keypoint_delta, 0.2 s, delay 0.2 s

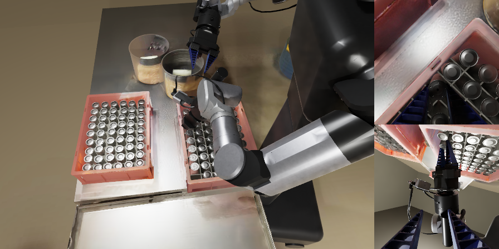R 46 583 653, -23 40 -89, 94 31 -11, 44. L 4 764 527, -35 90 25, 61 1 79, 29. Camera 860, 0 82 57, 100 0 0

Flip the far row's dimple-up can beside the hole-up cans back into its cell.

R500500500496499500504502499 L500506500483499477519500524
